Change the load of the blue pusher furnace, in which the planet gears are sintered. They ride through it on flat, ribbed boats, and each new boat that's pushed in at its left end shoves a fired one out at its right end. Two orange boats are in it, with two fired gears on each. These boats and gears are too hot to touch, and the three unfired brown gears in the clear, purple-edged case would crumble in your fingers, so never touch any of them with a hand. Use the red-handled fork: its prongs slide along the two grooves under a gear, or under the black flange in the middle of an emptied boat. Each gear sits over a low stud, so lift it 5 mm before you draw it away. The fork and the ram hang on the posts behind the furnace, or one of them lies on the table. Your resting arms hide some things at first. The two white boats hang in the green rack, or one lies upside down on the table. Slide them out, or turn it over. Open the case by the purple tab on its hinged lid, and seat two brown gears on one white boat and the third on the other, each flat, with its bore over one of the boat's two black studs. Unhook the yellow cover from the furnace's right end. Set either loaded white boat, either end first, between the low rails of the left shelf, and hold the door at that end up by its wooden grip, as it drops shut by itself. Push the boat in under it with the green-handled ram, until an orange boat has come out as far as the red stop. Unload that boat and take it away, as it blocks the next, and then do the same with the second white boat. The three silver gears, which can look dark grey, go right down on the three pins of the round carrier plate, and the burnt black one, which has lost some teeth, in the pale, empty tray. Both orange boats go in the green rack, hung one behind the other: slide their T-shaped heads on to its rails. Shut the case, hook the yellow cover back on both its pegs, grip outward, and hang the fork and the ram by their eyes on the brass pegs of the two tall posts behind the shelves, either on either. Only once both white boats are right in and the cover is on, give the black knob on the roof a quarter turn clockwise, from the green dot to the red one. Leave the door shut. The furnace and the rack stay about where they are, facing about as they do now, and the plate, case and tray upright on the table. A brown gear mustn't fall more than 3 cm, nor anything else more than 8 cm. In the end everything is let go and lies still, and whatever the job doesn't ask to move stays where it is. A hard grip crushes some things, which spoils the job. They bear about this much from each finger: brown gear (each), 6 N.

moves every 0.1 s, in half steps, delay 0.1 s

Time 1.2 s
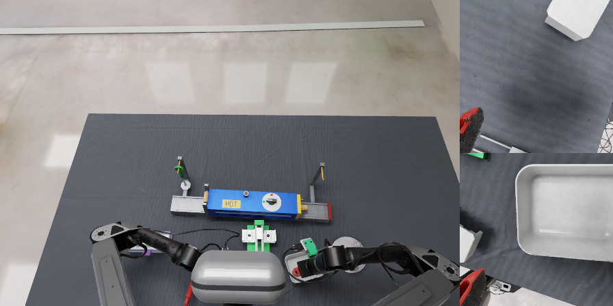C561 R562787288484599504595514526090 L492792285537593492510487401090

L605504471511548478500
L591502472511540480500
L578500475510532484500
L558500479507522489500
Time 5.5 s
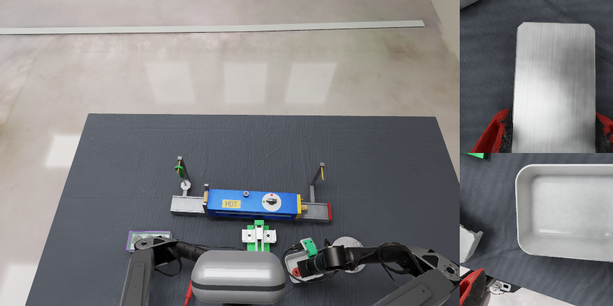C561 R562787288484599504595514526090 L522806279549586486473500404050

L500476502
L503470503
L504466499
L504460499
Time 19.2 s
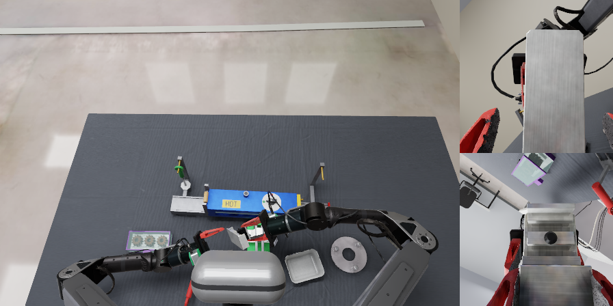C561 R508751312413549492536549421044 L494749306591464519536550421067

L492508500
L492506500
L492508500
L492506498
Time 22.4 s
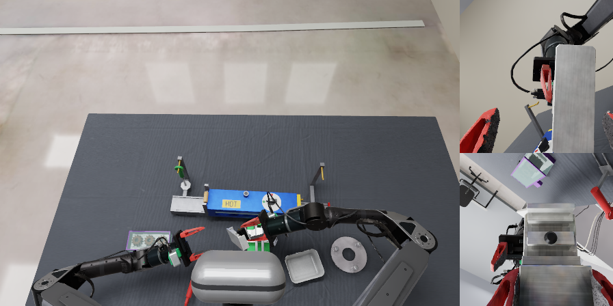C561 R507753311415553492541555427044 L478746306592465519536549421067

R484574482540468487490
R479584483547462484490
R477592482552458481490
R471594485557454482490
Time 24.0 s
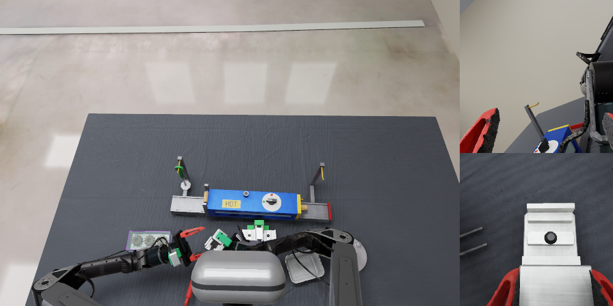C561 R485802311445579528555509583044 L478746306592465519536549421067

R482502498513494497490
R494502501
hold
hold
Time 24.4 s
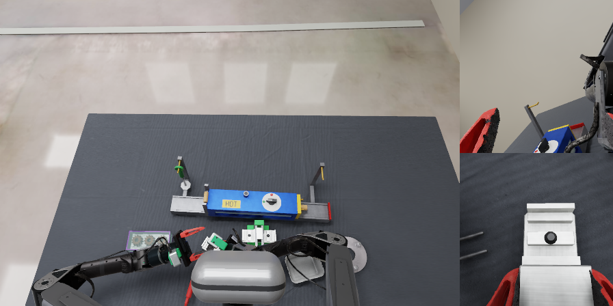C561 R482802310445578531552502585044 L478746306592465519536549421067

hold
hold
hold
hold
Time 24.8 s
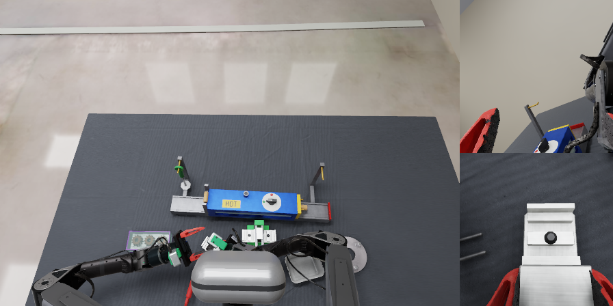C561 R482802311446578532552501585044 L478746306592465519536549421067

R502510500
R502520500
R502524500
R504524501
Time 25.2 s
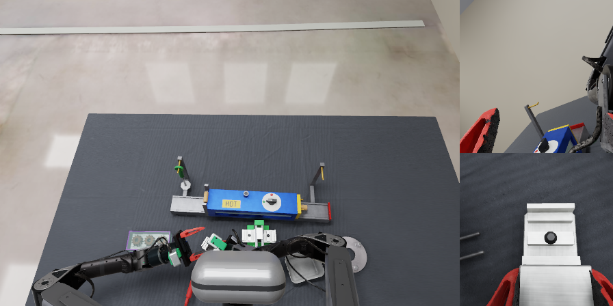C561 R482804311446578532552501585044 L478746306592465519536549421067

R504518501
R504512501
R504512501
R504512499
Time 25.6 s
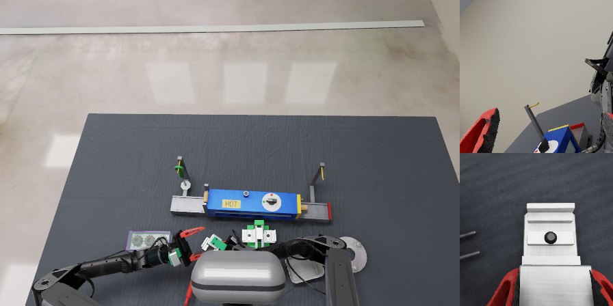C561 R481806311445577533552501586044 L478746306592465519536549421067

R506510501498502500517
R506510499498502500517
R508508500498502500512
R508508500
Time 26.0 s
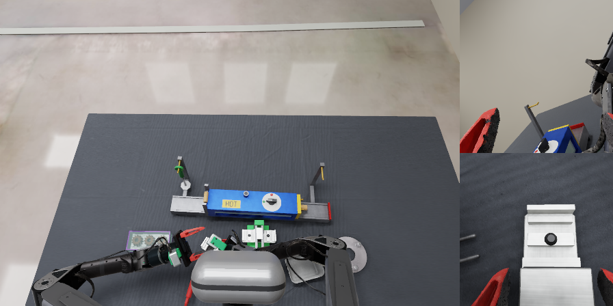C561 R481806311444576533552501586060 L478746306592465519536549421067

R506508499
R506508499
R506506499
R509494498
R511482496
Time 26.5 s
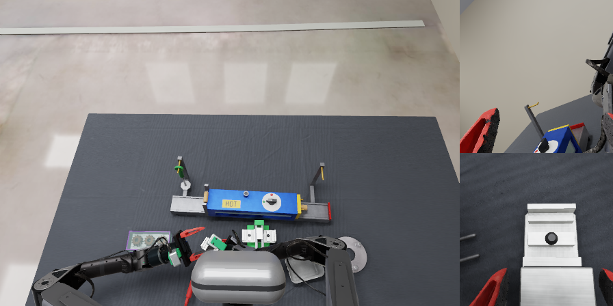C561 R481807311444576533552501585060 L478746306592465519536549421067

R509480496
R509476498
R511474496
R507480497
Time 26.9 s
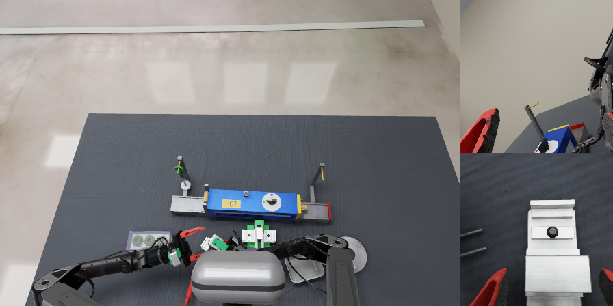C561 R483803309444577532552502585060 L478746306592465519536549421067

R506480499
R504476499
R502468499
R500468498
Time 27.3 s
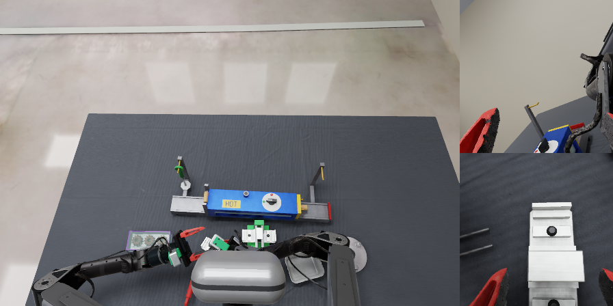C561 R484799309445577532552502585060 L478746306592465519536549421067

R500480498
R500492500
hold
hold
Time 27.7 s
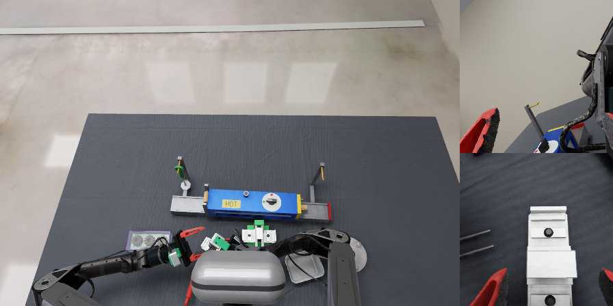C561 R484796309445577533552501585060 L478746306592465519536549421067

R499492506503498503500
R493478523509500512500
R488458544516500526500
R494442560525498534500
R505430567533498536500
R513422560535494535500
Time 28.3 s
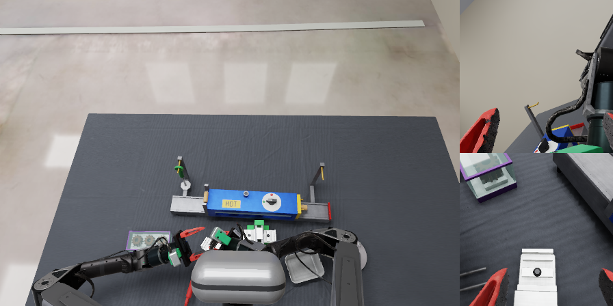C561 R480785319428555542550499587060 L478746306592465519536549421067

R516422547536490531500
R521430536533490526500
R520446521527490518500
R516466512516494510500
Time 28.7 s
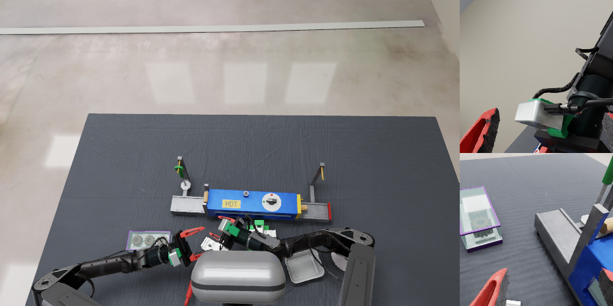C561 R483770326416529545544488589060 L478746306592465519536549421067

R509486506507498504500
R502496500
R500498500
hold
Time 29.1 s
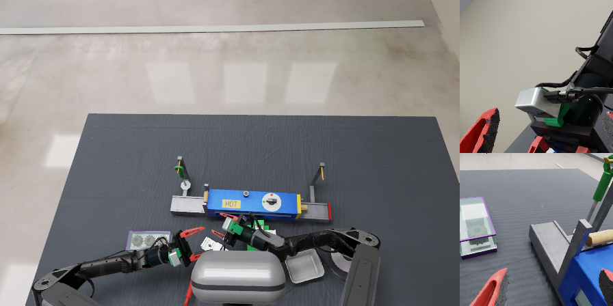C561 R484769327415526546544486589060 L478746306592465519536549421067

hold
R503498503
R513496513504500501500
R527492527507502504500
R544492541509502504500
R558492550512502503500
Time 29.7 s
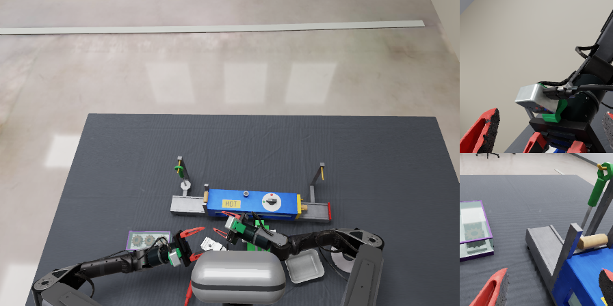C561 R486767329414522545543485589060 L478746306592465519536549421067

R575492556516502504500
R588494555516500500500
R601500552517498496500
R612502548518496494500
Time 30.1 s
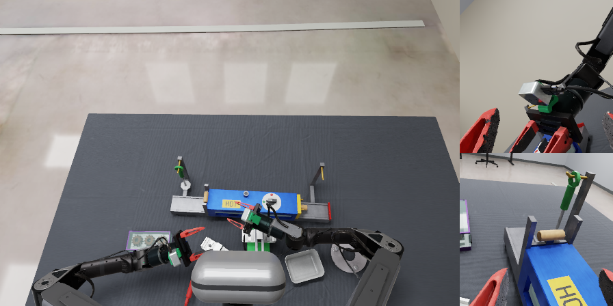C561 R500765337412515545541477588060 L478746306592465519536549421067

R624510539515496487500
R634516531513496480500
R641520522509494478500
R647526513506494475500
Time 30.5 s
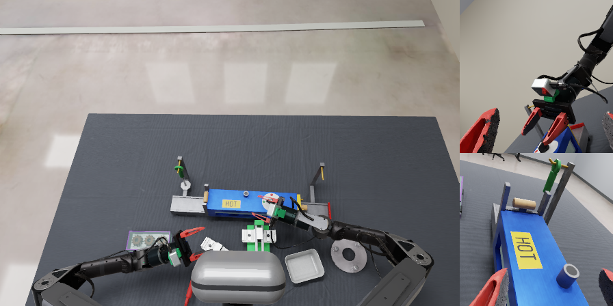C561 R522767342410518540532465588060 L478746306592465519536549421067

R649532504502496472500
R649534495501498469500
R644532490497498469500
R637530484495500470500
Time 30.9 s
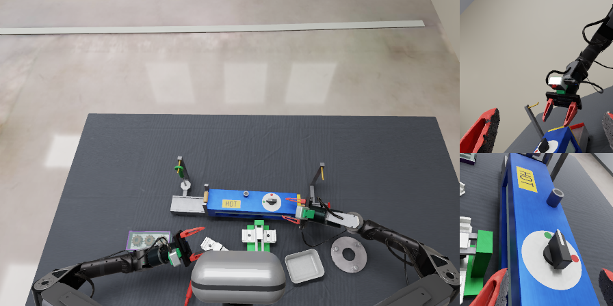C561 R553774340414537534518460590060 L478746306592465519536549421067

R621526483494502474500
R601522482492502480500
R577514487493502484500
R549506493496504491500
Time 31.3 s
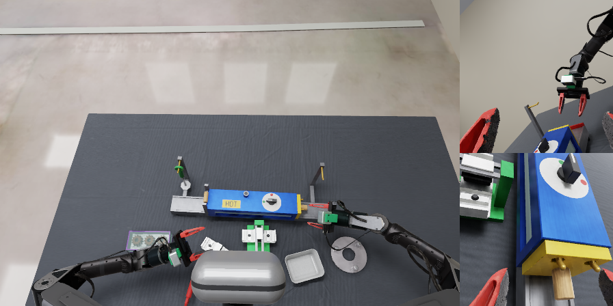C561 R571779336420550531512462592060 L478746306592465519536549421067

R521500499
R506500501
hold
hold
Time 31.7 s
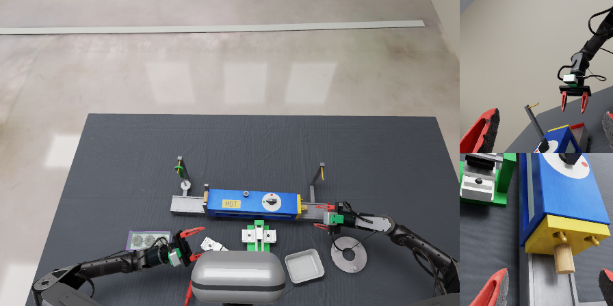C561 R575779336421553532512463592060 L478746306592465519536549421067

hold
R506510512500498498500
R517534533499492498500
R519550550500488502500
R506542545499492504500
R495524519
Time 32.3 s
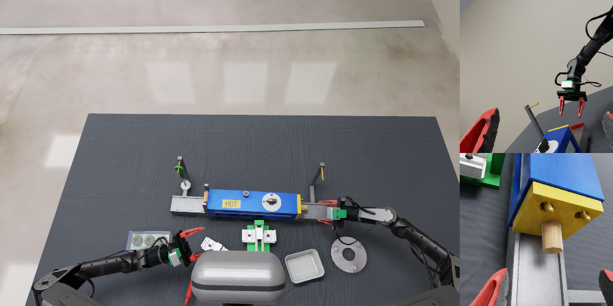C561 R580785343421554529507461592060 L478746306592465519536549421067

R493506504
R496500499
hold
hold
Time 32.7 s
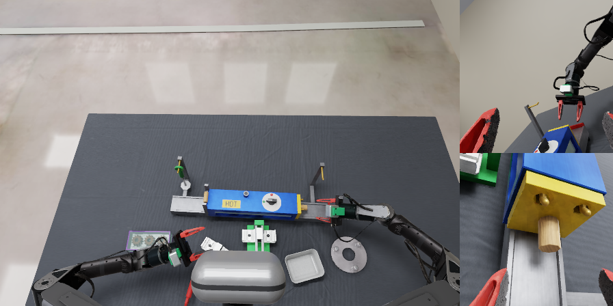C561 R579787344420553528507462592060 L478746306592465519536549421067

hold
R489508504500498500482
R480514508502498500482
R480514508502500500490
R480516508
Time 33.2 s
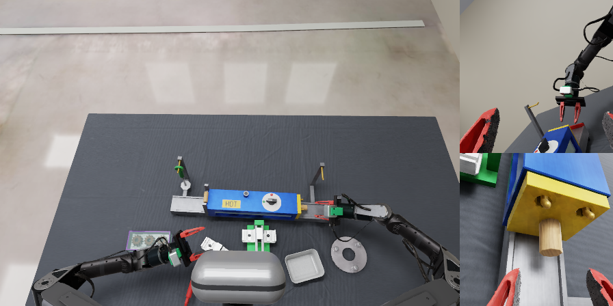C561 R577788345420553527506462592043 L478746306592465519536549421067

R480516508
R480514506500498500500
R480514508
R477516509
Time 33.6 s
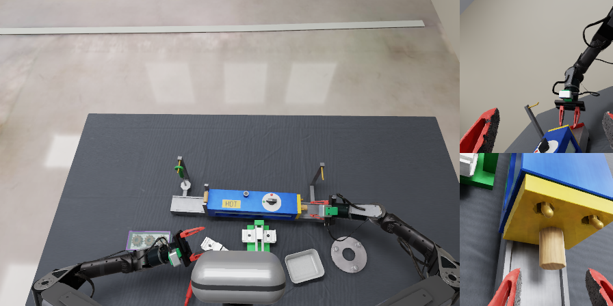C561 R574790346419553527506462592043 L478746306592465519536549421067

R482514508
R482514508
R482514508
R478516507
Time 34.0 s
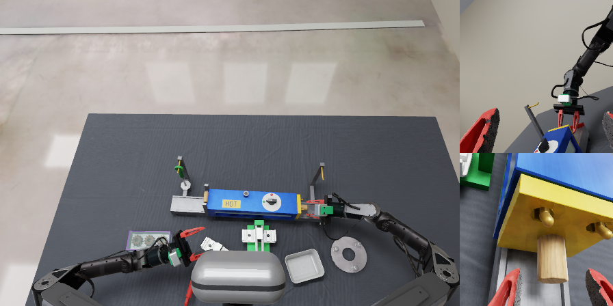C561 R570793347419553527506462592043 L478746306592465519536549421067

R476516507
R485512505
R491506504
R495504503
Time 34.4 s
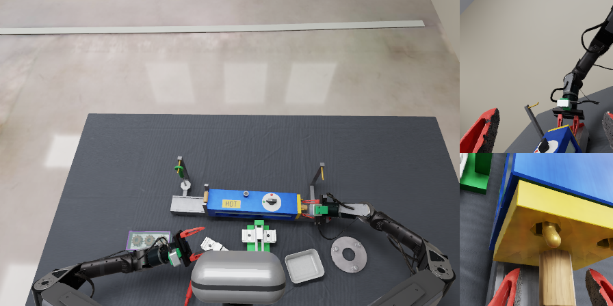C561 R567795348419553527505462592043 L478746306592465519536549421067

R495504503
R496504501
R498504501
R498502501500500500460
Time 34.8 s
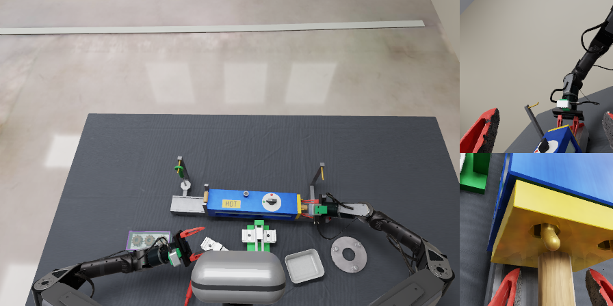C561 R567795348419553527506462592043 L478746306592465519536549421067

R500502502500500500460
R500502502500500500473
R500502502500500500480
R500502500500500500480
